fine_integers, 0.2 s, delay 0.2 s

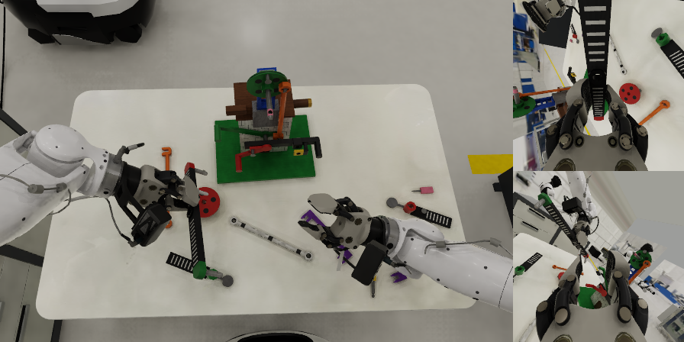R 375 -52 242, 21 91 37, 69 -40 60, 39. L 425 164 208, -13 -80 -59, -40 59 -71, 25. Camera 186 53 897, 39 -2 -92, -6 -100 0
37537,-5209,24150,-7966,-13014,-21270,3943,42545,16394,20754,4397,-25251,12294,2499

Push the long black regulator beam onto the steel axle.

36232,-68,24174,-5477,-14088,-21079,3992,40935,11298,22096,4903,-23405,14237,0
